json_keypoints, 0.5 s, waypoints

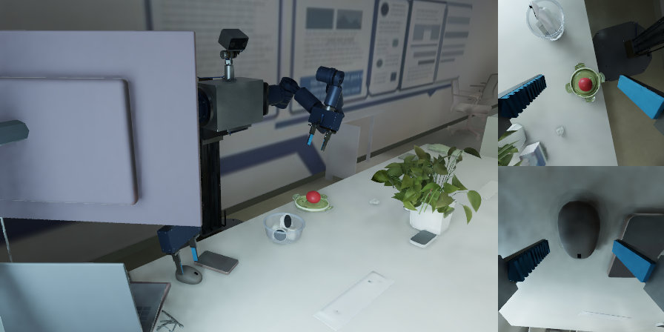R 495 -570 54, 18 5 -98, -33 94 -1, 80. L 464 164 307, -9 -34 -94, -96 26 -1, 92. Base. Camera 1383 -1157 783, -67 66 -34, 70 71 0
{"right": {"points": [473.0, -576.7, 171.5, 511.3, -617.7, 54.2, 477.9, -523.0, 53.2]}, "left": {"points": [474.3, 204.2, 419.0, 409.9, 178.5, 306.2, 518.0, 149.0, 306.8]}, "base": [0.0, 0.0, 0.000]}

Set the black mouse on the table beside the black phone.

{"right": {"points": [409.1, -581.6, 241.2, 461.3, -623.2, 126.8, 424.2, -517.5, 126.3]}, "left": {"points": [474.5, 204.2, 418.9, 410.0, 178.5, 306.1, 518.0, 148.9, 306.7]}}
